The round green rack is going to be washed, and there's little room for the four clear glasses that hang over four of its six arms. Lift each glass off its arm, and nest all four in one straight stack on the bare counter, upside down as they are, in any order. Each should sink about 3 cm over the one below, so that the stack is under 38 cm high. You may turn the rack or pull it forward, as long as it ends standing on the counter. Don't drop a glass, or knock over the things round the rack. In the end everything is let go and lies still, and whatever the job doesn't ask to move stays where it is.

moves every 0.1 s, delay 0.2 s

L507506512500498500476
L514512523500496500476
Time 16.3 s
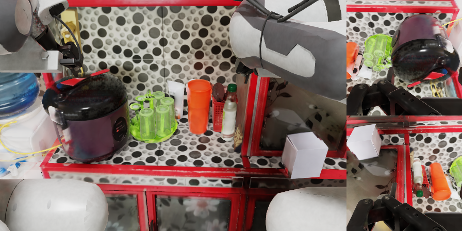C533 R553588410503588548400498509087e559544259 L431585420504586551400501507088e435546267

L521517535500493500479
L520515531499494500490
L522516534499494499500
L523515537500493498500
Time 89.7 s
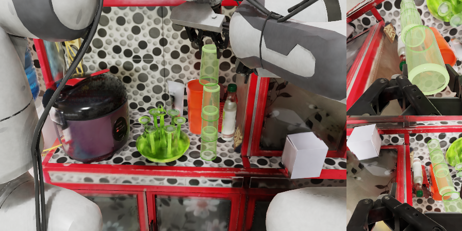C533 R553588410503588548400498509087e559544259 L528592465514596526416498554053e452521349

L505499499
hold
hold
L498500500
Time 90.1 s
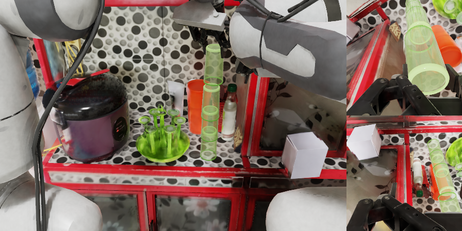C533 R553588410503588548400498509087e559544259 L531592464517596524417500556053e453522349

L498500500
L498500500
hold
hold
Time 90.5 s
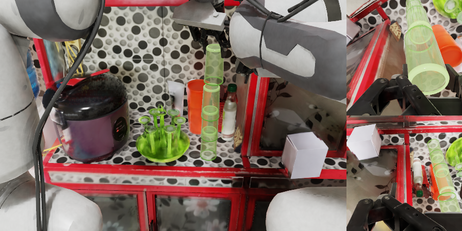C533 R553588410503588548400498509087e559544259 L531592465517596524418500557053e453522349

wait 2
L498504498
L496507497
L496507497
L496509497
L497509497
L497508497
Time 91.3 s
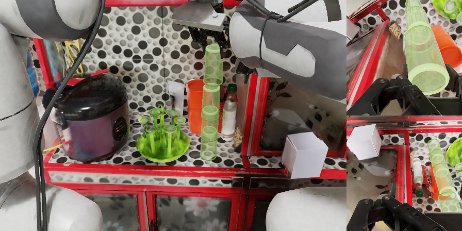C533 R553588410503588548400498509087e559544259 L531592465517596524418500557053e453522350

L498506497
L498504498
L498504498
L498503498
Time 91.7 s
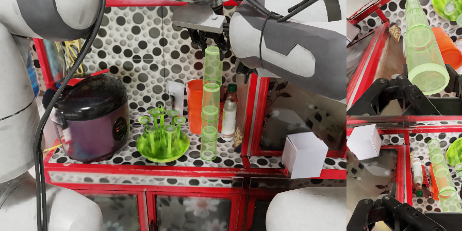C533 R553588410503588548400498509087e559544259 L530593465516596523418501557053e453522350

L498503498
L498503498
L499501499
L499500499
L498498498
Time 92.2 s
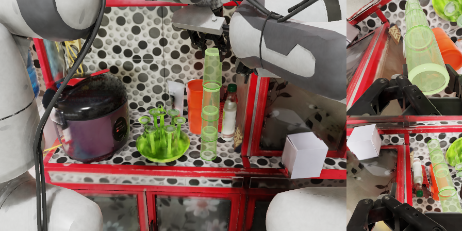C533 R553588410503588548400498509087e559544259 L530595464517596523418501557053e453522350

L498500498
L498503498
L499506499
L500508500
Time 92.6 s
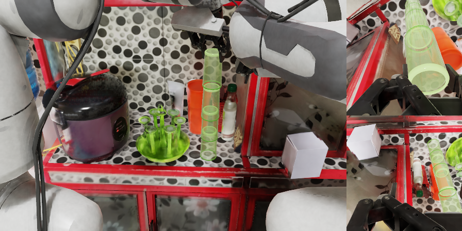C533 R553588410503588548400498509087e559544259 L530595464517596524418500557053e452522349

L500506501
L501504501
L501502501
hold
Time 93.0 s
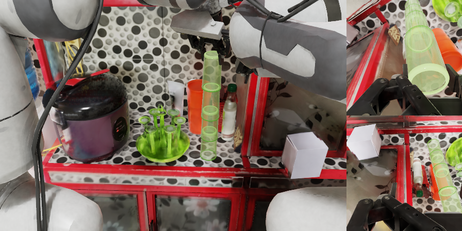C533 R553588410503588548400498509087e559544259 L530597464517596524418500557053e452521349

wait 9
L502504502
L502508502
L502511502
L502513502
L502513502
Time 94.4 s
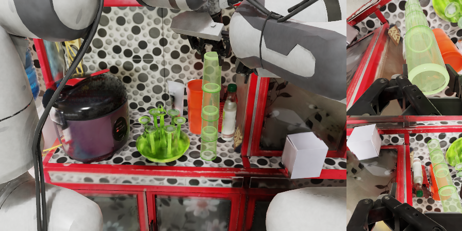C533 R553588410503588548400498509087e559544259 L530597464517596524417500557053e452521349

L502512501
L501508500
L501505500
L501503500
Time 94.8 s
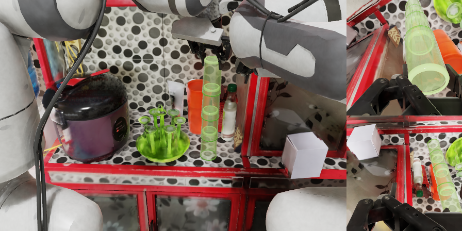C533 R553588410503588548400498509087e559544259 L530601464517596524417501556053e453522350

hold
hold
hold
hold
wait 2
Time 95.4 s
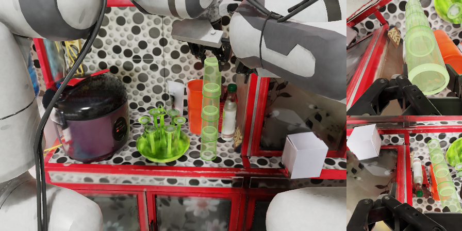C533 R553588410503588548400498509087e559544259 L530602464517596524417501556053e453522350

hold
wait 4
L499500501500499501521
L499500501500499501521
L499499501500499501521
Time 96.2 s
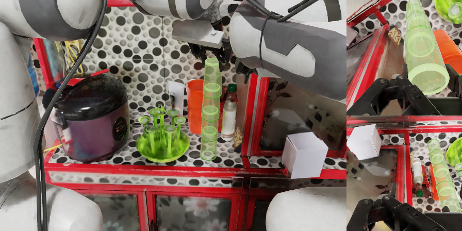C533 R553588410503588548400498509087e559544259 L530602464517596524418501557053e453522350

L499500500500499500514
L499500500500499500505
hold
hold
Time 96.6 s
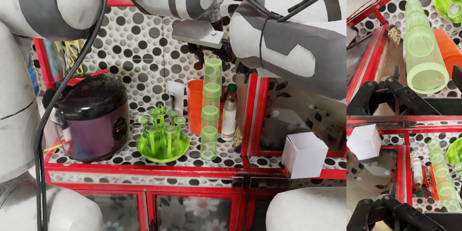C533 R553588410503588548400498509087e559544259 L530602464517596524418500557074e453522350

hold
hold
hold
hold
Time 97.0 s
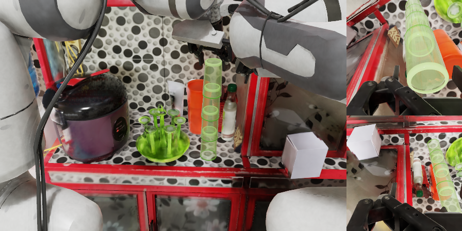C533 R553588410503588548400498509087e559544259 L530602464517596524417500556074e453522350

hold
L499484498
L499469497
L497455494500500500513
L493448490499500500513
L480460482501499499511
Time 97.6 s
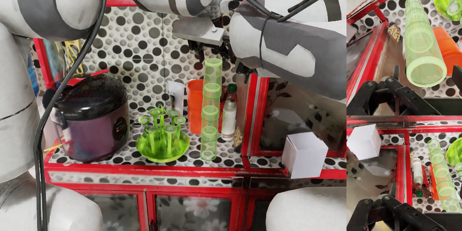C533 R553588410503588548400498509087e559544259 L531598465517595526417500556075e453522349

L469475475502498498500
L465490471502498497500
L460500466503498496500
L458503466505499494500
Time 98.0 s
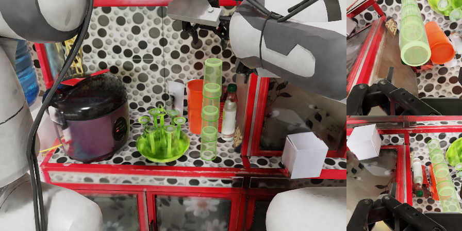C533 R553588410503588548400498509087e559544259 L527586464517594529416499555087e450520344

L459505467506500494500
L456505466507500494500
L456504466507499494500
L459504467507499495500
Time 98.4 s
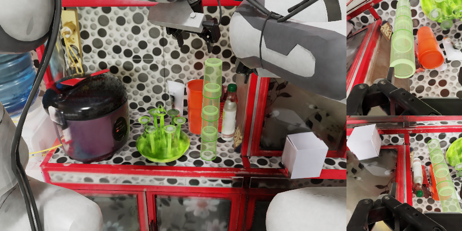C533 R553588410503588548400498509087e559544259 L515585457520592534414499551087e444518330

L469503473506500496500
L474503477505501497500
L478503480504501497500
L480503484504501497500
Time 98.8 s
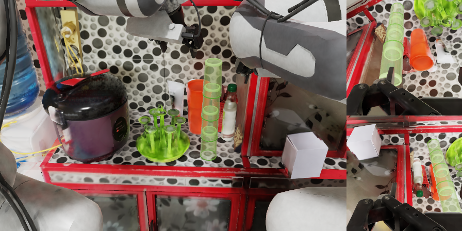C533 R553588410503588548400498509087e559544259 L504586450522589540413500549087e438519317

L482503486504501497500
L485502488503501497500
L488502489503501497500
L489501490503501498500
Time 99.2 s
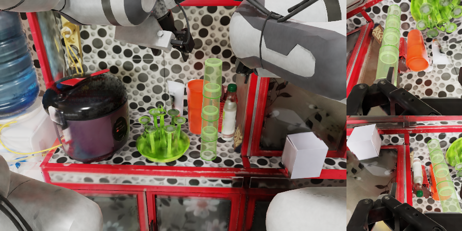C533 R553588410503588548400498509087e559544259 L499586446523587543412500548087e435520310

L490501491503502498500
L490501491502502498500
L491501493502502498500
L493501494
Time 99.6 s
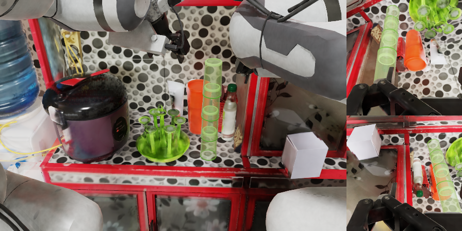C533 R553588410503588548400498509087e559544259 L496586444524586545412500548087e433521307

L496501496
L498501497
L499501498
L499501498
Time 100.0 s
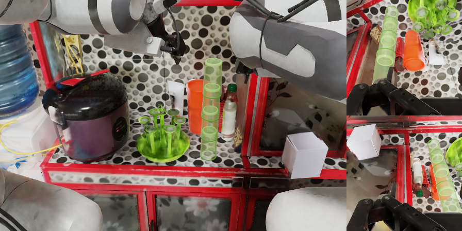C533 R553588410503588548400498509087e559544259 L494587443525585546412500548087e432522305

L499500498
L499500498
L498500499
hold
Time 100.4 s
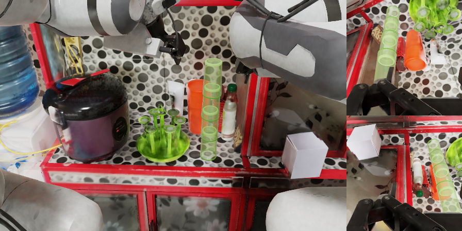C533 R553588410503588548400498509087e559544259 L494587443526585546413501549087e432522304

hold
hold
hold
hold
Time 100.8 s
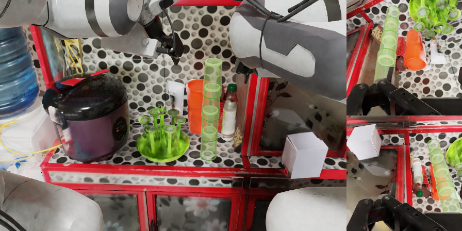C533 R553588410503588548400498509087e559544259 L493587443527585546413501549087e432522303

hold
hold
hold
hold
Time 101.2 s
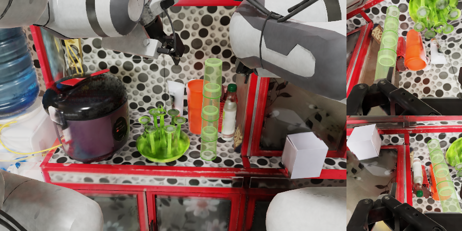C533 R553588410503588548400498509087e559544259 L494587442526585546413500549087e432522303

hold
hold
hold
hold
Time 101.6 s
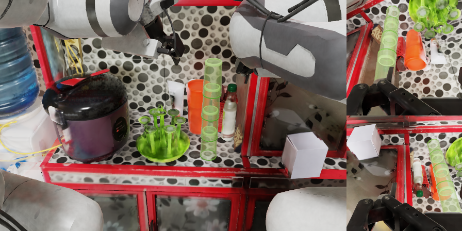C533 R553588410503588548400498509087e559544259 L494587442526585546413500549087e432522303

hold
hold
hold
hold
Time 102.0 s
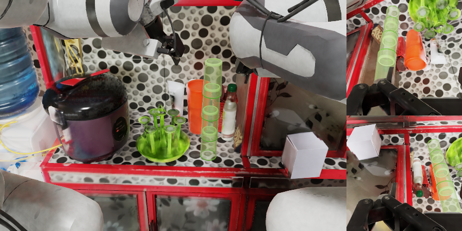C533 R553588410503588548400498509087e559544259 L494587442526585546413500549087e432522303

hold
hold
hold
hold
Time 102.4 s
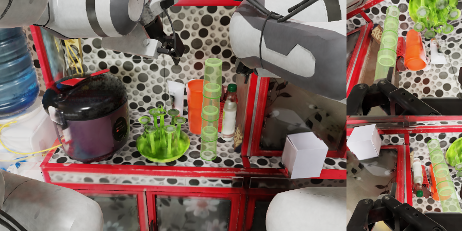C533 R553588410503588548400498509087e559544259 L494587442526585546413500549087e432522303

done
